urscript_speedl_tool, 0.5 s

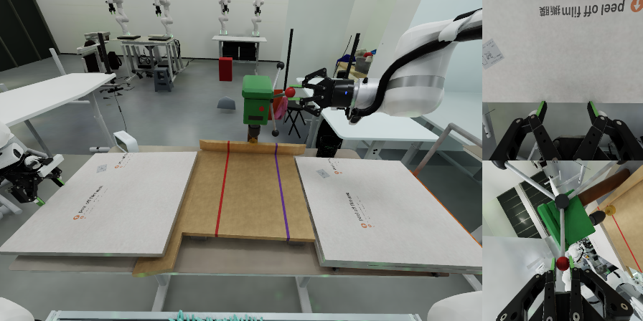R 161 215 614, -92 14 36, -2 92 -39, 33. L -630 550 479, 24 97 -1, -3 0 -100, 82. Camera 576, 2 62 79, 100 -3 0

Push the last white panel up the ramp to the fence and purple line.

speedl(in_tool([0.000, 0.000, 0.000, 0.00, 0.00, 0.00]), a=5) # right
rq_move(255) # right
speedl(in_tool([0.056, -0.006, 0.012, 0.00, 0.00, 0.00]), a=5) # left
rq_move(0) # left
